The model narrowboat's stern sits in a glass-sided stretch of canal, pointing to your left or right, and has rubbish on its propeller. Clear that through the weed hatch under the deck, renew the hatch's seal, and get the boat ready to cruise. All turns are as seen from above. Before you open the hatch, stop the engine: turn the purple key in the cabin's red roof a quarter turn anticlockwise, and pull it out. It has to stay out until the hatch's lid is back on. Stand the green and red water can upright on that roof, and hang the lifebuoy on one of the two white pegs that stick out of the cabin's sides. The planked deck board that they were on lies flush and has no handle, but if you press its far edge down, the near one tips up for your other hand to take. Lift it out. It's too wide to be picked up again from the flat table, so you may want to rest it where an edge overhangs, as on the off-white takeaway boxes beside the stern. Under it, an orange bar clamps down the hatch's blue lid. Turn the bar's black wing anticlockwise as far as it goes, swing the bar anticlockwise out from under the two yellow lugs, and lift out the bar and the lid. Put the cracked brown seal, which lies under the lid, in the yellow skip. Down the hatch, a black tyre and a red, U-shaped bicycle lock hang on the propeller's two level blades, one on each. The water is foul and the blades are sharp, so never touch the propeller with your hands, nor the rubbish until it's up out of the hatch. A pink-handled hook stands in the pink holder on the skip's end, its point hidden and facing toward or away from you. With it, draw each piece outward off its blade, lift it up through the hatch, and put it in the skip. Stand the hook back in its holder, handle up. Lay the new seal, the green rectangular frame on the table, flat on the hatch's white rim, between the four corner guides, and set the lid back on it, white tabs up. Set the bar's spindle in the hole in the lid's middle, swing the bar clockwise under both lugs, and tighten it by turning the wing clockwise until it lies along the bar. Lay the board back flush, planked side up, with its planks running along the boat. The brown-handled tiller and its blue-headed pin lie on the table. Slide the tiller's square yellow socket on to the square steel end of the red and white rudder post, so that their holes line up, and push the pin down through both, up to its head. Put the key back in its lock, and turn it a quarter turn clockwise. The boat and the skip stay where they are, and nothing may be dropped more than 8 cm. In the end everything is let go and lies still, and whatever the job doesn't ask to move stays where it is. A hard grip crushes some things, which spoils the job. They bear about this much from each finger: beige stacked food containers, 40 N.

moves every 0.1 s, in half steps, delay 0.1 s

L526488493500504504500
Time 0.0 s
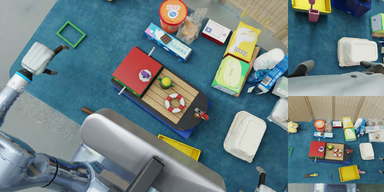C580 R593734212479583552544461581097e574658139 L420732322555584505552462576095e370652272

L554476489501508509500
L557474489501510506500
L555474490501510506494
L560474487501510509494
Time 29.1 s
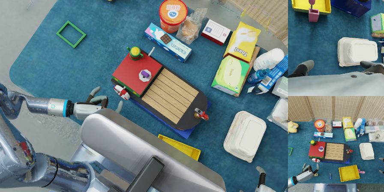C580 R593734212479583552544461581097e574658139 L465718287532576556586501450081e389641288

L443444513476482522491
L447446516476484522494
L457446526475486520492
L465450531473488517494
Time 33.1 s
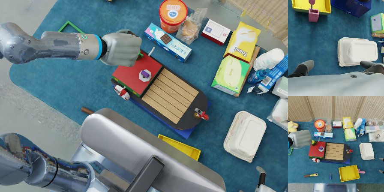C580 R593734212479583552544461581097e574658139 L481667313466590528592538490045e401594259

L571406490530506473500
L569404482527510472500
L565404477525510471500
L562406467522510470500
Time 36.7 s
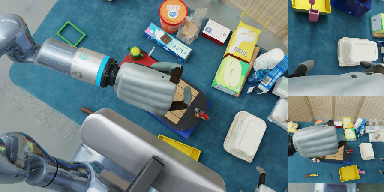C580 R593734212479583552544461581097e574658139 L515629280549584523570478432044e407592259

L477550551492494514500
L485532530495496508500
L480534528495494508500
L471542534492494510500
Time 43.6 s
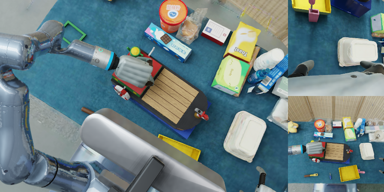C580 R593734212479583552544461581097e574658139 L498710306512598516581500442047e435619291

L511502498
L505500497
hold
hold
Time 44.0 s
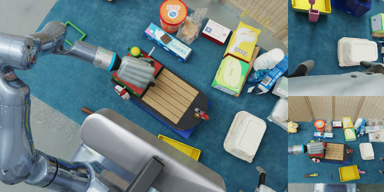C580 R593734212479583552544461581097e574658139 L499710305512598516581500441048e435620292

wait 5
L500512500
L500524500503500501500
L498526501
L500520500498500501496
L500516500
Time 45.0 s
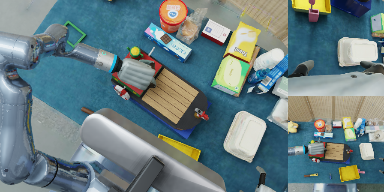C580 R593734212479583552544461581097e574658139 L500714306512598518581501441048e436622293

L499516498
L500514500
L500514500
L500510500500500500485
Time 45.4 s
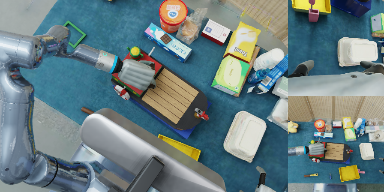C580 R593734212479583552544461581097e574658139 L500717306512598517581501441048e437625294

L500508500500500500485
L500504500500500500463
L500502500500500500469
L500502500500500500477
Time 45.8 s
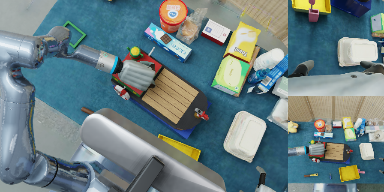C580 R593734212479583552544461581097e574658139 L500718305512598517581501441028e437625294

L500502500500500500477
L500502500500500500477
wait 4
R498498504498492485500 L496502498499488503490
R497494507497486472500 L493504497501474506490
R492494510497482467494 L495504499502472508490
R492494510497482467494 L495504499501472509490
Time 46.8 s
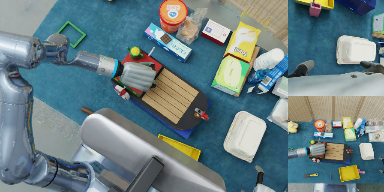C580 R593733213490587548530457585097e574659139 L500718305508598520588503452028e437622292

R492494510495482468500 L495504499501472509490
R495494510495482468500 L495504499501474509490
R495494510497482467500 L493504500500474507490
R493494509495482465500 L492504502500474507490
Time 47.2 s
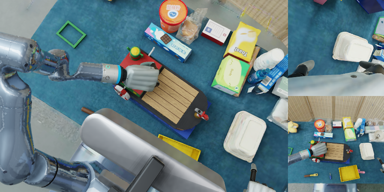C580 R592731214509589544505456590094e575661141 L500718305499597523596507471029e438617289

R492494510494482466494 L492504502501472509490
R493494511495480468494 L492504502501472509490
R495494510495480468500 L492504502499470505490
R496494509494482466500 L492504502500470504490
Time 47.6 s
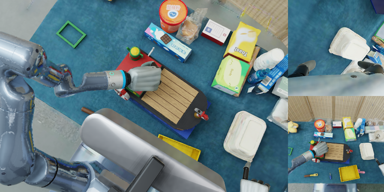C580 R591730216523588542485460591089e575661142 L500718305492597523599511488029e443615286

R495494510493480469495 L494502501498468504490
R496494509493480469495 L495502499493466504490
R496494509492480467500 L493502500493464509490
R496494509490480468500 L493502500493464511490
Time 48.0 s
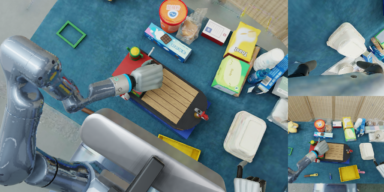C580 R590729218537583542464471589084e577659144 L501718305485597517599514510029e451614281

R499494510489480467495 L491502501498464508490e548488455
R499494510489480467495 L492502502505464504490
R497494511489480469500 L493504500508464498490
R499494510489480469500 L495504499508464493490
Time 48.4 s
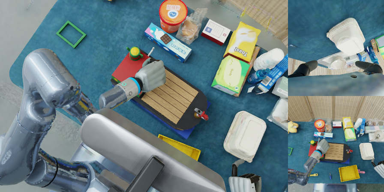C580 R590727220551575543447488584079e579655147 L501718305480597514593514535029e462613272

R499494510489480469495 L495504496504466495490
R499494510489480469495 L497504495500466500490
R500492512486478469495 L497504495500466500490
R500494512486478469500 L497504495502466499490
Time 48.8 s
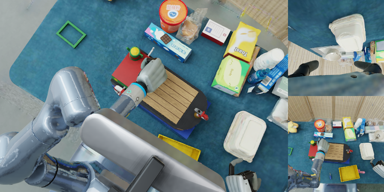C580 R590726222560566545435508575073e580649151 L500718305479597511581511557029e471617264

R501492513486480469500 L497504495502466499490
R500494512484480470500 L497506495501466497490
R501492513484480470494 L497504495501466497490
R503492512484480470494 L495504496501466497490
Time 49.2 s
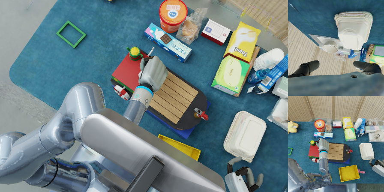C580 R590724225567556548429531563068e581640156 L501718305478597508565508575029e475619257

R503490512484480470495 L497504499501464497490
R503490512482480471500 L498502501501464497490
R504492514482480471500 L497502499501478497490
R504490514481480469500 L497502499500494500490e502508508
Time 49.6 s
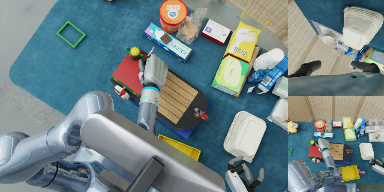C580 R590723228571548552430552548063e580630161 L501718305479598505548506588029e478622255

R504490514480480470493 L499500498498512501490e490494515
R505488516480480470493 L499500498497522502490
R508490516480482470494 L500490500497516502490
R507490515481482472500 L500480500
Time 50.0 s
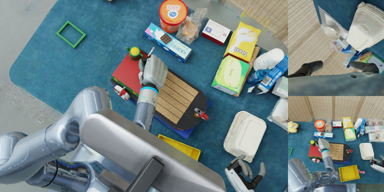C580 R591721231573540555437572530054e576620166 L500717305478597505556508582029e476621257

R508488516480482470495 L500474500
R506488517478482471500 L500474500
R506486517478482471495 L500466500
R508488516480484475500 L502460499
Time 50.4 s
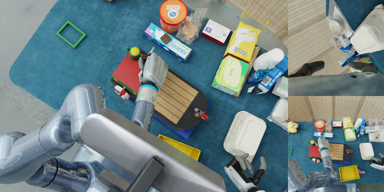C580 R592719234573535558450586510047e572612173 L500712305478597505556509582029e474616257

R506492513487488482500 L504468500
R504490514486486480500 L502484499
R507490515480486475500 L500494500
R507486519479482473492 L502498499
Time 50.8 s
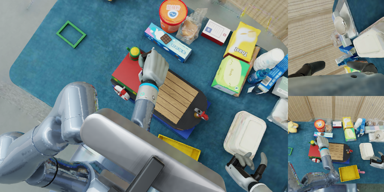C580 R593717237573532560463593495045e567607179 L500708305478597505556508582029e471613257

R504488519481484476492
R502492515486486480500
R501494513488488484500
R503496510486490485495
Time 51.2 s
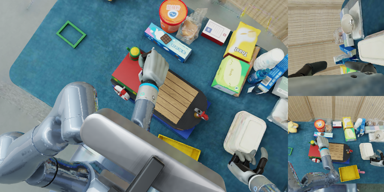C580 R594716240572529563478596482037e560603188 L500708305478597505556508582029e471613257

R503494512485488483495e457490556
R503494512489490486500e460494550
R501496506496498493500
hold
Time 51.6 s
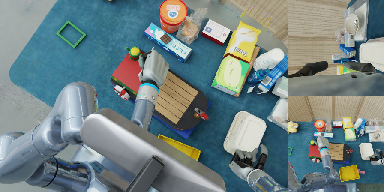C580 R595715242571527565487596474032e554602195 L500708305478597505556508582029e471613257

hold
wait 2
L491502501490502487490
L482506501481502476490
L475508506477502474490
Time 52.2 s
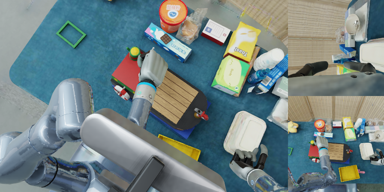C580 R595715242571527565487596474032e554601196 L498709305490599496558509581029e465610263

L478508506476504472490
L476506507477504474490
L478508506477504474490
L477508504473502479490
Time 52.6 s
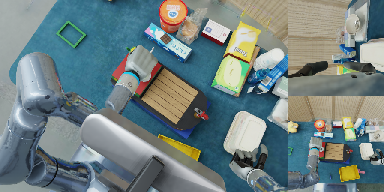C580 R595715241571527565487596474032e554601196 L495710305508598481561510578029e452606272

L475508506469502484490
L479508503470502481490
L478510502470504481490
L478510499474508476490
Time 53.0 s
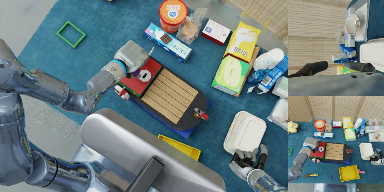C580 R595715241571527565487596474032e554601196 L491712306520590461565518574029e433606281

L480508502478508471490
L475510501482506471490
L473510502487504471490
L471514501487500471490
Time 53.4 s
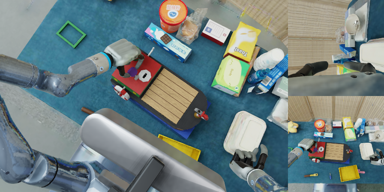C580 R595715241571527565487596474032e554601196 L488712306539576448571511570029e412613286

L471516501486496469490
L471516499482500471490
L474514499479504473490
L471516499478506476490
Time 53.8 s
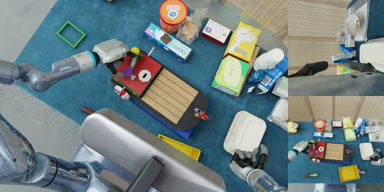C580 R595715241571527565487596474032e554601196 L484714307556557440571504570029e394626287

L470520497479506477490
L472526496483506480490
L475530494487508482490e473560493
L484522493492506486490e491538501
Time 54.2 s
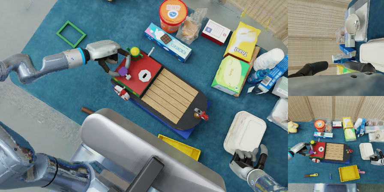C580 R595715241571527565487596474032e554601196 L479717308563536431573502568029e383639285

L491520493500504496490
L500514496
L500516496
L500518496
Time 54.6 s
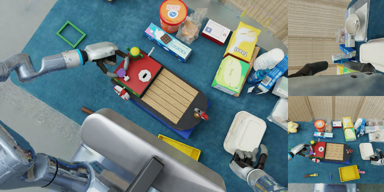C580 R595715241571527565487596474032e554601196 L478720308563534430574500567029e382644285

L500514496
L498508497
L496506498
L496504498
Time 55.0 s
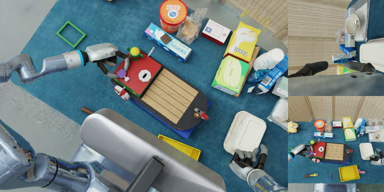C580 R595715241571527565487596474032e554601196 L478721307562535430575500567029e382645285

L496502498
L496502498498500501514
L497502499498500501508
L497500499500500500519
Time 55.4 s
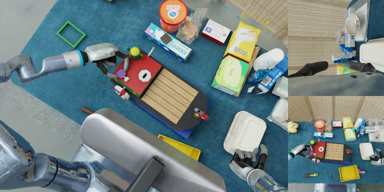C580 R595715241571527565487596474032e554601196 L478721307563534430574501567029e382645285

L498500501501502502516
L498498501500500500509
L498500501500500500505
hold
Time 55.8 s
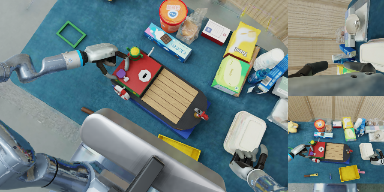C580 R595715241571527565487596474032e554601196 L478721307562534430575501567039e382645285

hold
hold
hold
R471502510498500501500 L504478500503502501500
R444504520497502502500 L507458500
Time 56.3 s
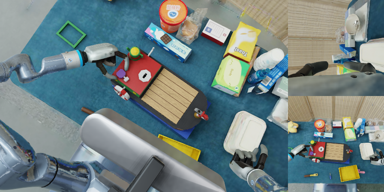C580 R593715242572527564487596474032e552601197 L477720307562535429575501566040e382643285

R435504523498502504500 L510452501504504500500
R436504522497502502500 L514460501511508503496
R435504523497502502500e446494535 L522460498518514503500
R429504526497502502500 L528456497518516503500
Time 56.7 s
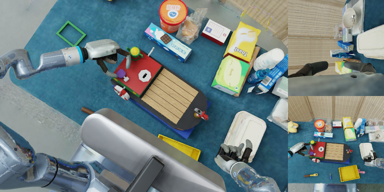C580 R579715247572530562484595472032e544600202 L481711307557541429579497562040e384636285

R457502514 L518474499511510503500
R455502515496500500500 L518482499513510502500
R444504520 L521484497515514502500
R427506525497500502500 L530476496517516501500
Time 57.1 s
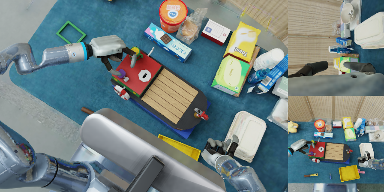C580 R569716251574532560483594471032e535599207 L485707306550549428584493554040e386632285

R455504515 L518486499513510502500
R454504516497500502500 L518492499513510502495
R441504519497504502500 L524496497516512504495
R426504524495502503500 L532490495518516503500
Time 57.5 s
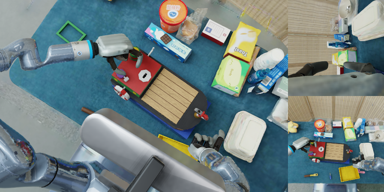C580 R558716254575534557481593470032e526600210 L489705306543558431588489545038e389631287

R451504516 L520494495510510501500
R454504516 L521500497513510502495
R441504519497502502500 L527504498515512502495
R427504525496502505500 L534500494517516501500
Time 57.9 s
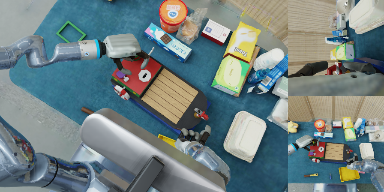C580 R546717259576536555479592468032e514601213 L495704305535566434593486535033e392632289

R453504514 L521500497511510503500
R453504514498500501500 L521504497511510503500
R441504519497504502500 L526510496516514504500
R426506524 L531510493518516503500
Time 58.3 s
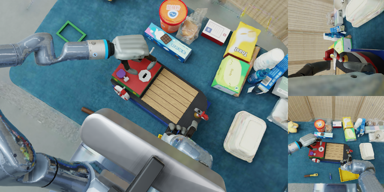C580 R537717262576538552477592467032e506604213 L499705305529573438595485526033e396633291

R452506513 L519506496510510501500
R452504513496500500500 L520510498511510503492
R441504519494504501500 L526514496516514504492
R428504524495500503500 L533514492518516503500
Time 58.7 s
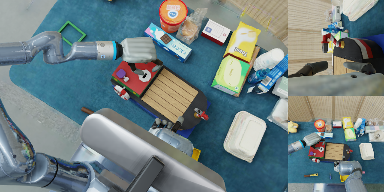C580 R525718266577540550475591466032e498607214 L504707304522579443597485516025e400634294

R456504512 L520512495510508501500
R455506511497500502500 L520514495511510503495
R442506516497504502500 L528518497518514503495
R433506521 L534518494518516503500
